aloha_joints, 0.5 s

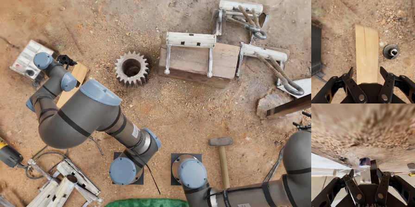R joints -161 -142 -70 -90 138 50, 279 -747 67, 58 58 -57, -71 70 0, 79. L joints -39 -114 -110 -47 91 69, 451 498 63, -2 0 -100, -32 -95 0, 87. Camera 80 -1 1235, 22 1 -98, 2 -100 -1
[-0.686, -1.991, -1.913, -0.815, 1.585, 1.209, 0.99, -2.804, -2.472, -1.225, -1.570, 2.401, 0.868, 0.90]

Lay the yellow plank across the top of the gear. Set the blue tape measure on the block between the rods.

[-0.672, -2.056, -1.844, -0.918, 1.548, 1.234, 0.99, -2.784, -2.487, -1.209, -1.597, 2.385, 0.832, 0.78]
